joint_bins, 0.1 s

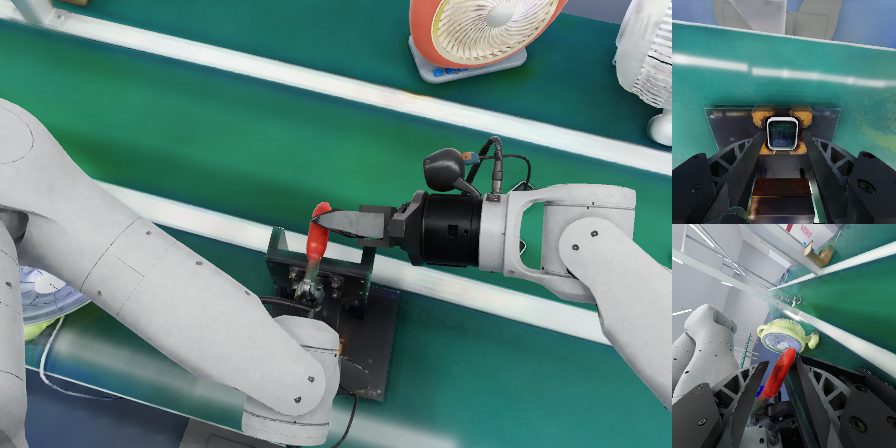R joints -46 -43 31 -108 117 47 6, 340 83 264, -8 96 -26, 43 -21 -88, 40. L joints 12 -56 31 -133 39 26 -74, 219 69 44, 21 3 -98, -11 99 0, 51. Camera 113 7 823, 37 10 -92, 27 -96 0

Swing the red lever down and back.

128 128 128 128 128 128 128 61 124 137 130 121 129 126 128 163
